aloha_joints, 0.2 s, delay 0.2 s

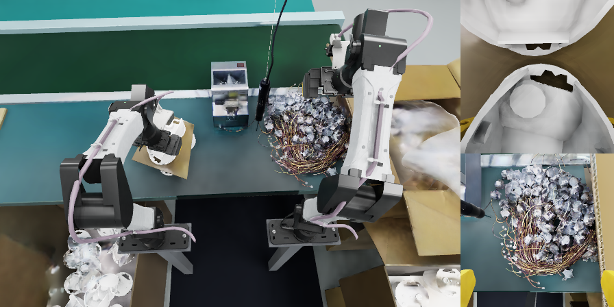R joints -14 77 98 -83 -6 -11, 279 -269 321, 48 0 -88, -2 -100 -1, 94. L joints -1 78 53 -53 4 16, 263 203 108, 21 -7 -97, -30 -95 0, 83. Camera -199 -1 865, 49 -1 -87, -4 -100 -1
[-0.021, 1.361, 0.924, -0.925, 0.073, 0.279, 0.88, -0.237, 1.351, 1.709, -1.447, -0.109, -0.191, 1.00]

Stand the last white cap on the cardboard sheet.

[-0.021, 1.360, 0.902, -0.901, 0.071, 0.278, 1.00, -0.237, 1.351, 1.709, -1.447, -0.109, -0.191, 1.00]
